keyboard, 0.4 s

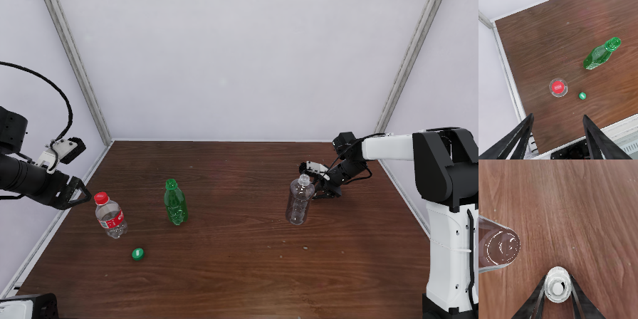R 246 623 580, -56 82 9, 18 2 98, 31. L -373 423 395, 21 85 49, 92 1 -40, 73. Camera 645, 0 64 77, 100 0 0

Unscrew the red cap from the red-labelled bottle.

R> f1 x31 L> d1 f12 w5 k1 x1
